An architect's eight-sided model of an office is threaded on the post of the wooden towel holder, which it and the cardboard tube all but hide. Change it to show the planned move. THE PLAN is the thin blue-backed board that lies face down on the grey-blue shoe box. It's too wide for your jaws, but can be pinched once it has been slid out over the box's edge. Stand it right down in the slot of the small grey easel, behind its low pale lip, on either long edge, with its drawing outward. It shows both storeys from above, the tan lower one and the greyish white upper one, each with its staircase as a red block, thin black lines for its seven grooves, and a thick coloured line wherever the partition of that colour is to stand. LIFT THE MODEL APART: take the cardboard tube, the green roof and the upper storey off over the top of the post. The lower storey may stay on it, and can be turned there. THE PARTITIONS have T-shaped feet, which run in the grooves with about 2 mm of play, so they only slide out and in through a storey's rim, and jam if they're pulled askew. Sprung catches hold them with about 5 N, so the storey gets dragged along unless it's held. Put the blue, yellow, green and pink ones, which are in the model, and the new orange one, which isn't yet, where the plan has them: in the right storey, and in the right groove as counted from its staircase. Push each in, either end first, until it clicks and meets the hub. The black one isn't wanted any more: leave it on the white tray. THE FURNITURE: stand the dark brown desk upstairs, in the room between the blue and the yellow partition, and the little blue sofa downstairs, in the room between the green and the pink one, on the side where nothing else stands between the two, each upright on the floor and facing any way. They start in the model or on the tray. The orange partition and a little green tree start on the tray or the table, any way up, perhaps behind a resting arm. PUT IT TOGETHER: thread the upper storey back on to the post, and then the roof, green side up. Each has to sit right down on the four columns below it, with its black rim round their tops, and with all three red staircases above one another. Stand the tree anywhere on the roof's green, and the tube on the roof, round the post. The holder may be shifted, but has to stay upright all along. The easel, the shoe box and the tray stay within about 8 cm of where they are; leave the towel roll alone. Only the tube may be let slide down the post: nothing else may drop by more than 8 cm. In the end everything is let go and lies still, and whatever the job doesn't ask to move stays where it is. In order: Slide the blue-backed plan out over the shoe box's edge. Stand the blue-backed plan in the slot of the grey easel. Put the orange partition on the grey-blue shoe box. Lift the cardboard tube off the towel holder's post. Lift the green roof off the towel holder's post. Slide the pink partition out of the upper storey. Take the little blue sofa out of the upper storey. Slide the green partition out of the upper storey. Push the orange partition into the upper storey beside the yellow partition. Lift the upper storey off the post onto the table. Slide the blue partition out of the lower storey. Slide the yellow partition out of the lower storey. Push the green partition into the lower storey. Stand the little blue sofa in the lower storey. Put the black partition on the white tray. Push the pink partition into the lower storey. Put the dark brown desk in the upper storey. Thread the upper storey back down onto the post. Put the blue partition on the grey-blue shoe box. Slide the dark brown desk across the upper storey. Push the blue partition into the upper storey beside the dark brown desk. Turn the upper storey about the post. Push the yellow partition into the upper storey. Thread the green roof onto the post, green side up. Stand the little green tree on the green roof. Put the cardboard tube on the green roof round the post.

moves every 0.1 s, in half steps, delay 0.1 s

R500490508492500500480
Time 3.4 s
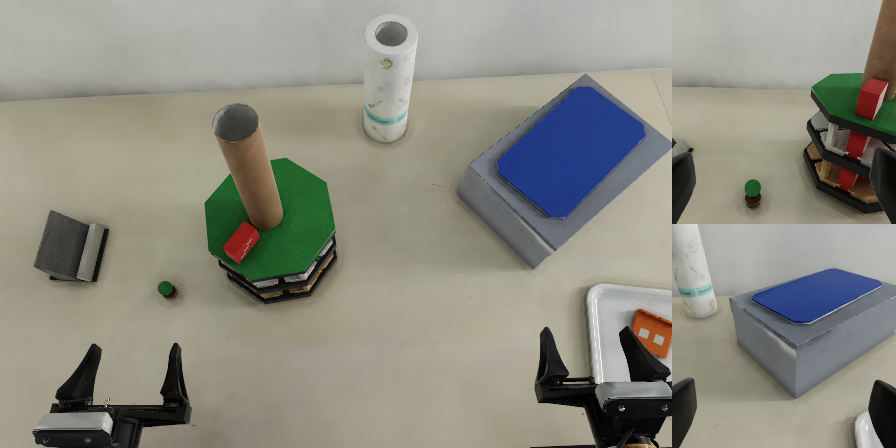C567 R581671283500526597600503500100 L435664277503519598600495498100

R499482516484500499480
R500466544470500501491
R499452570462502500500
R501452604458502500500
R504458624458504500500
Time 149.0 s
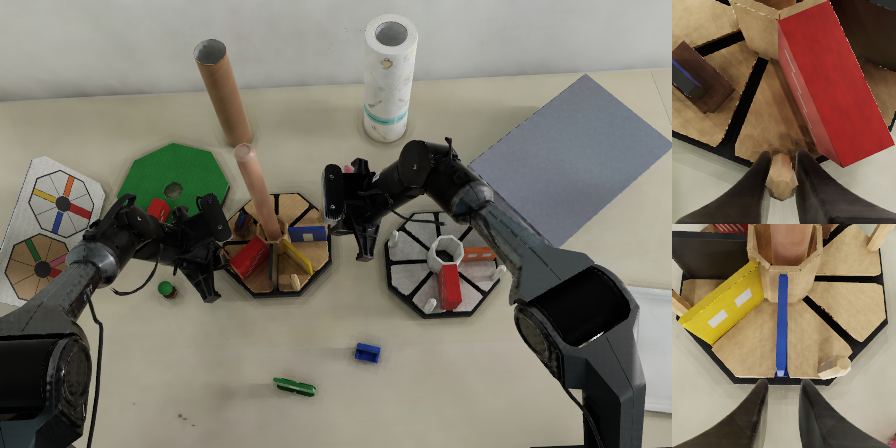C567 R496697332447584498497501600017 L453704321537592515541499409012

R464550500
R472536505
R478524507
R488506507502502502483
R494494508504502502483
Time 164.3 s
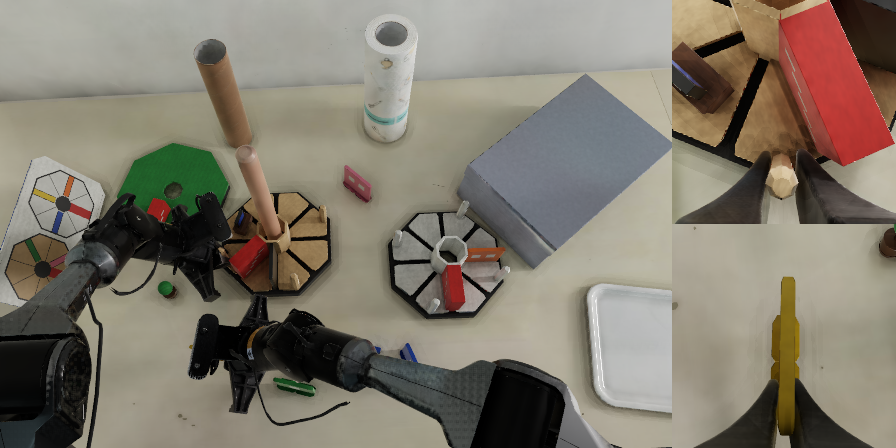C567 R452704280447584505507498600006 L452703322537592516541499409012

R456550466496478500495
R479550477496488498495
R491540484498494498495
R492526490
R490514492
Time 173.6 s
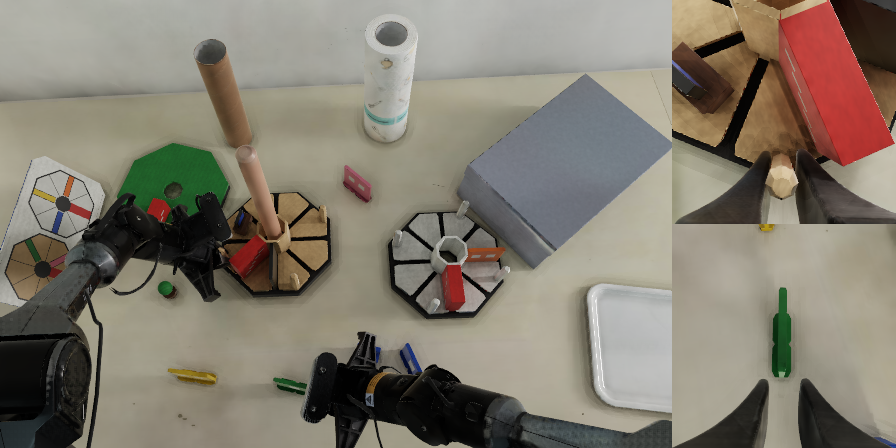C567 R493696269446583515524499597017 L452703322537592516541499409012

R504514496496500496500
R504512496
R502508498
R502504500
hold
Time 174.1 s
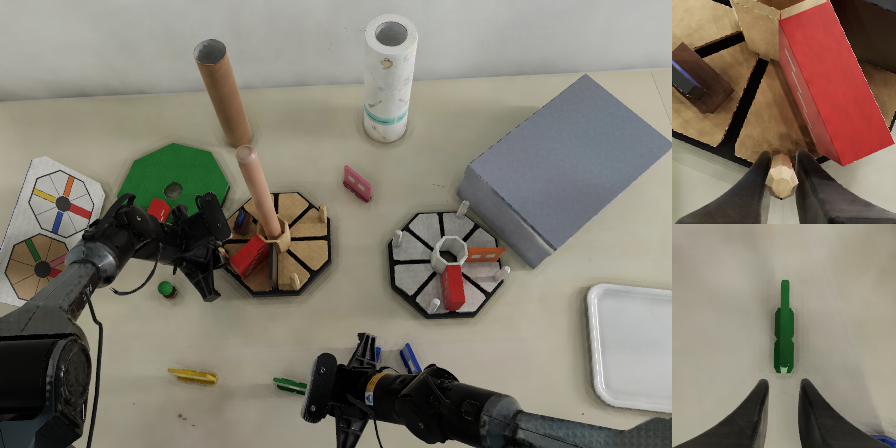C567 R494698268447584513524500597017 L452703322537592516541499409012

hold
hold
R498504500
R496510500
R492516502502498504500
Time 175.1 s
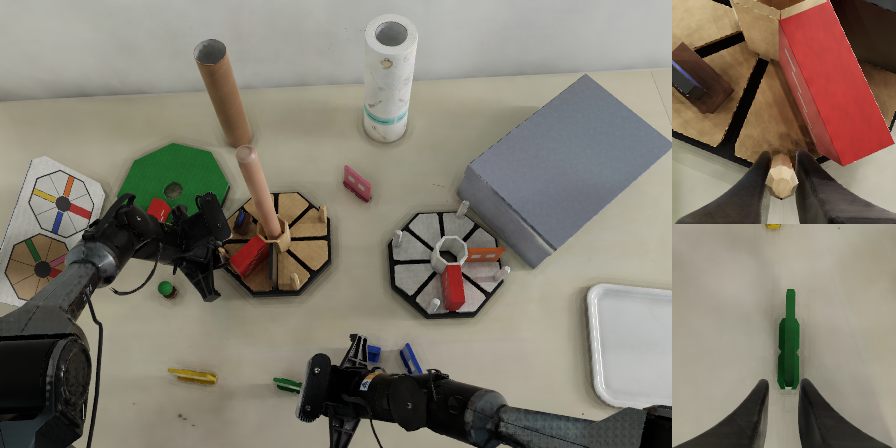C567 R490702268443582513523501597017 L452703322537592516541499409012

R486542507502500496500
R478546507500500494500
R478538507
R480526505500500496500
R490510502502500498483
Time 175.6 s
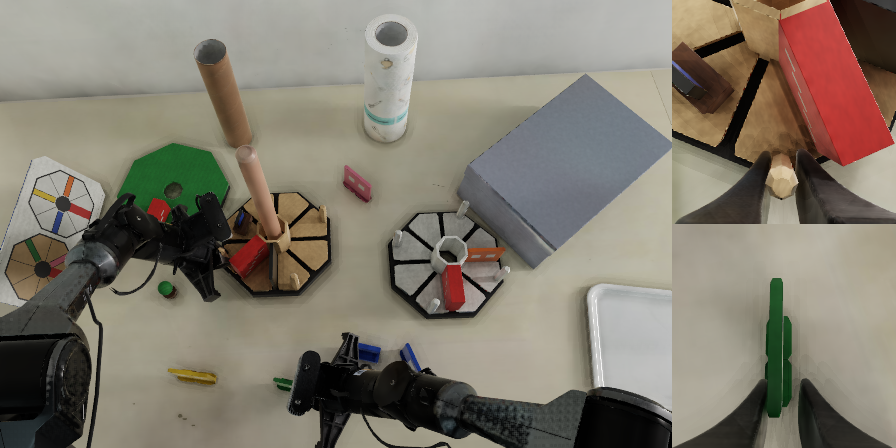C567 R487711271447584513525500597017 L452703322537592516541499409012

R496498498502500498483
R500494496502498498495
R500494496502500500495
R498486496502498502495
R498478496504498504495
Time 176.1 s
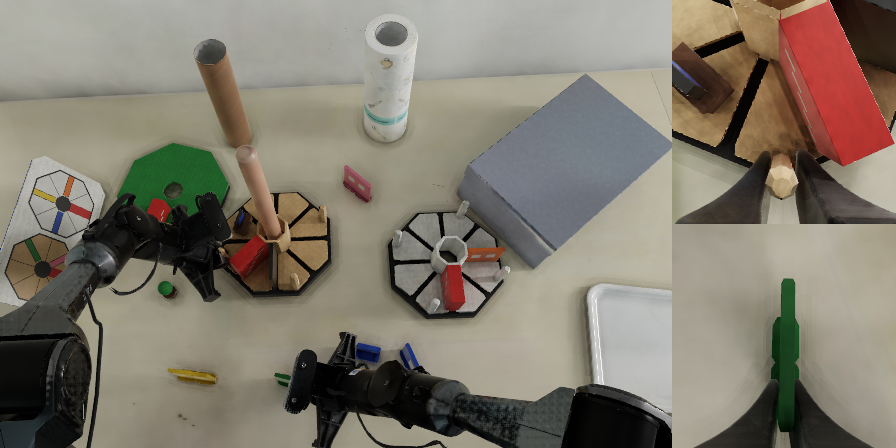C567 R487711271448584513525500597006 L452703322537592516541499409012

R498460496504498510495
R498446496505498514495
R502450494505498512495
R502458492504498510495
R502476492500498506495
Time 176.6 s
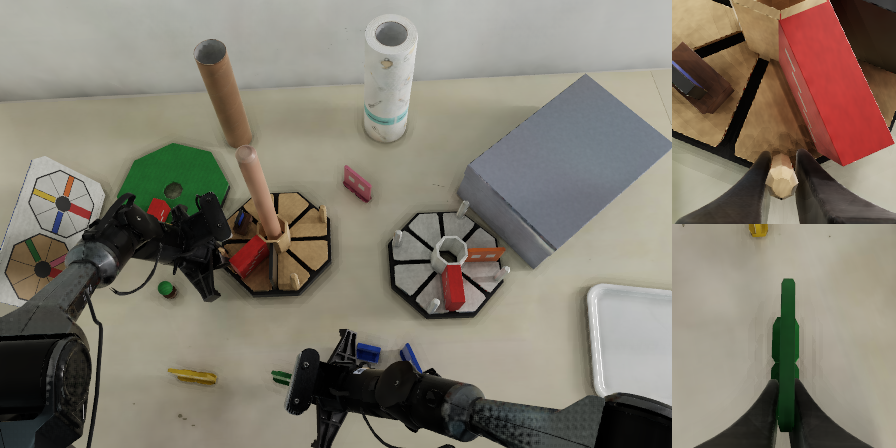C567 R486703271442580516525499597006 L452703322537592516541499409012

R502486492
R502492492
R502492492
R502492492
R502492492
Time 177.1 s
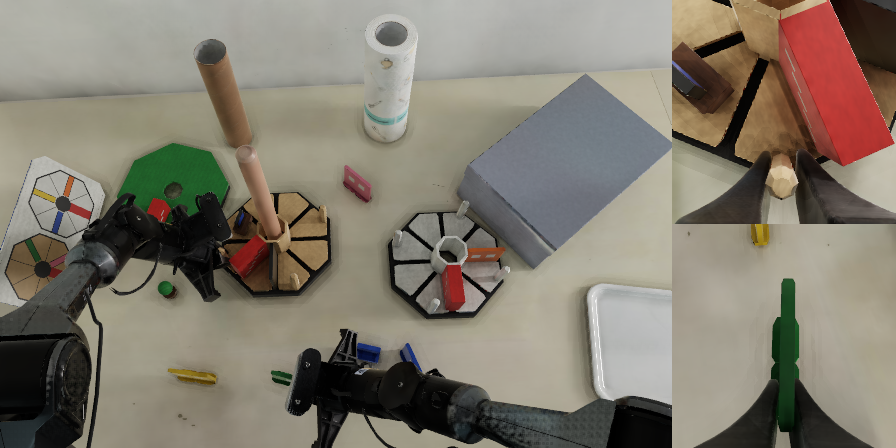C567 R486702271441579516525499597006 L452703322537592516541499409012

R502494494
R502498496
hold
hold
hold
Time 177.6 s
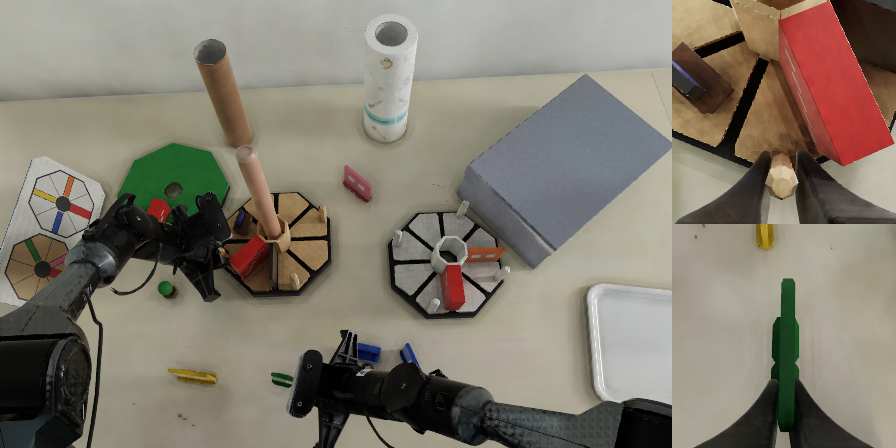C567 R486702270441579515524500597006 L452703322537592516541499409012

hold
R505488518504498502495
R510476537508494504495
R524456577512490509495
R533440608514488511495
R538434630510488510495
R534430638506490510495
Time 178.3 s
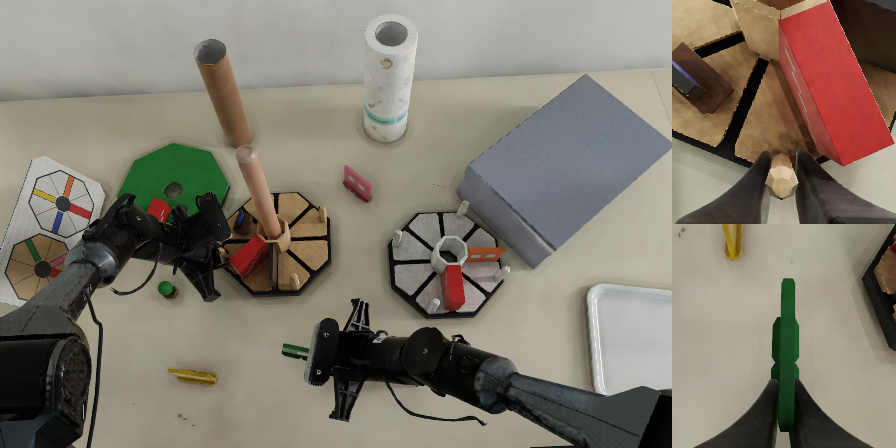C567 R492694286436575516519496598006 L452703322537592516541499409012

R536442642498490506495
R539460644492492502495
R552498639488488489495
R560524635491484480495
R571554619493480468495
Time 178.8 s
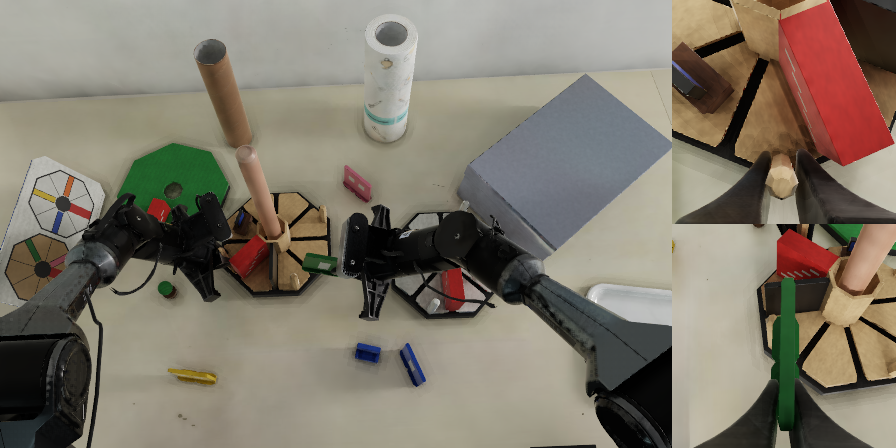C567 R501686317435576509511498599006 L452703322537592516541499409012

R579572608498478460495
R568568579500480464495
R555558557501484470495
R525534531501490484495
R501518516500496494495
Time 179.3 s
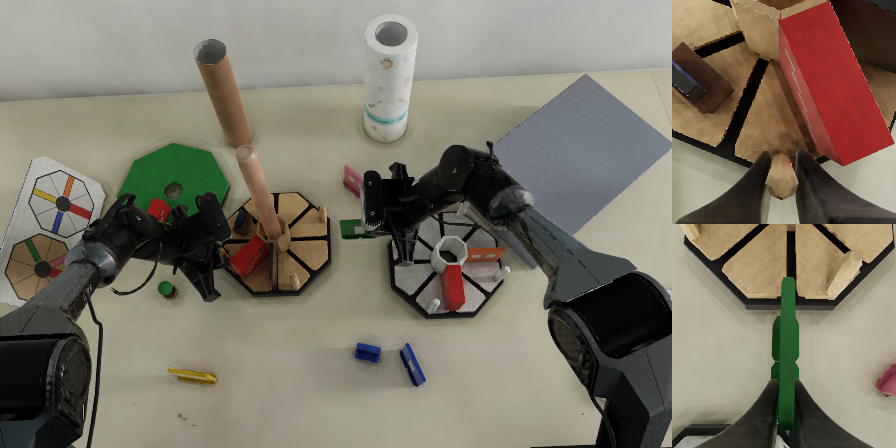C567 R514698332453588500497498600006 L452703322537592516541499409012

R482510509
R468510507
R468510507
R468508503
R478506505
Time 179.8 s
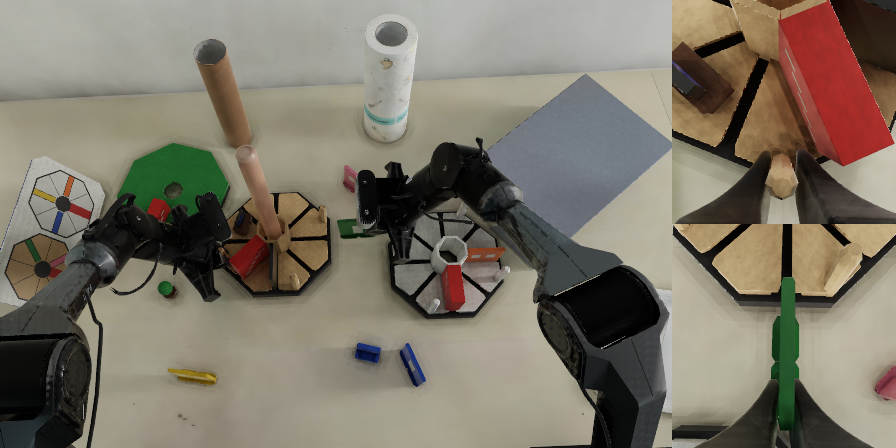C567 R511699332454589499497499600006 L452703322537592516541499409012

R486504507
R490504510
R490504510
R490504510
R492504508
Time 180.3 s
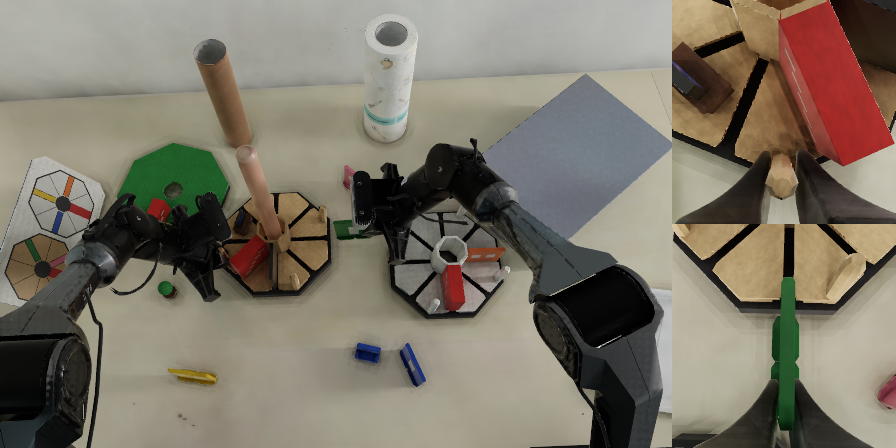C567 R510700332454589499497499600006 L452703322537592516541499409012

R494502504
R496500504
R498498504
hold
hold
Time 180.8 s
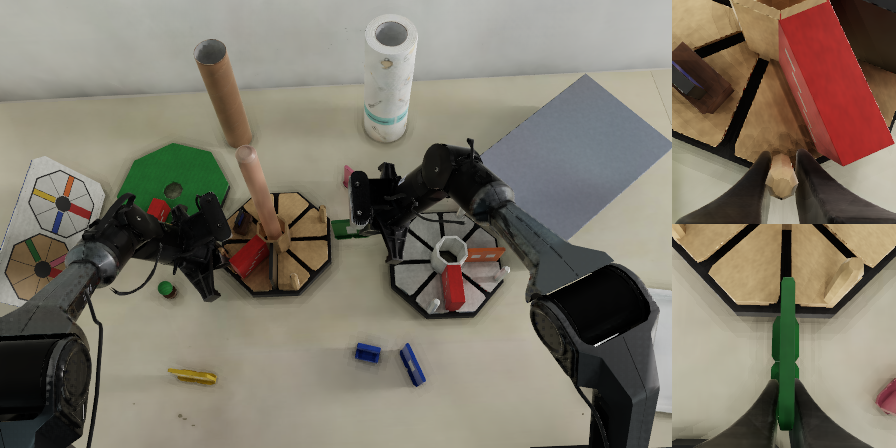C567 R510700333454589500497499600006 L452703322537592516541499409012

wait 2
R496504500500500500509
R494508498
R490514498500500502500
R486520497
R486520495
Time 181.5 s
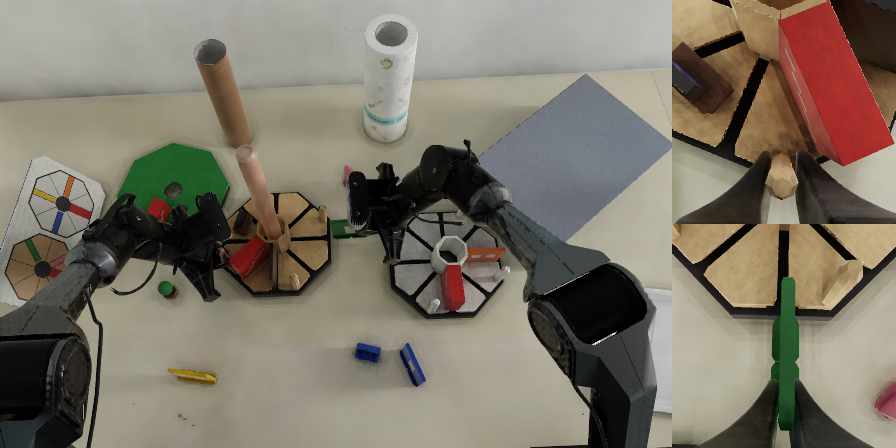C567 R509702333454589500497498600006 L452703322537592516541499409012

R488516493
R492510494
R496506494
R498504496
R500502496
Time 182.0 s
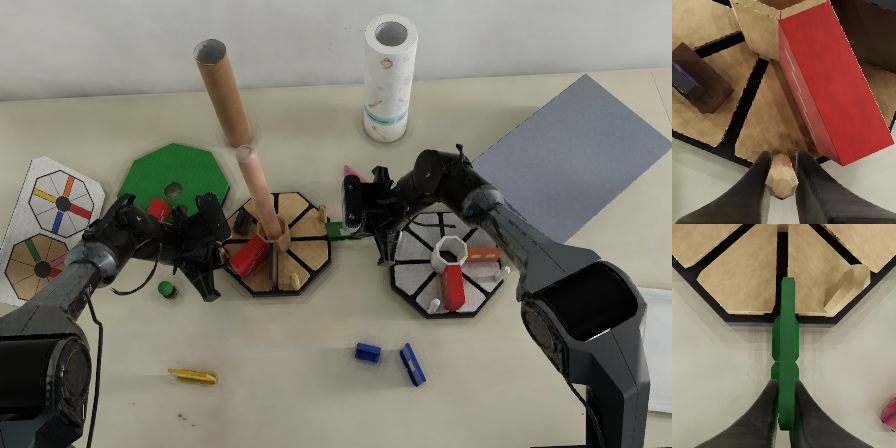C567 R507703333453589500498498600006 L452703322537592516541499409012

R500502494
R500502496
R500502496
R500502496
R502502496
R502502496
hold
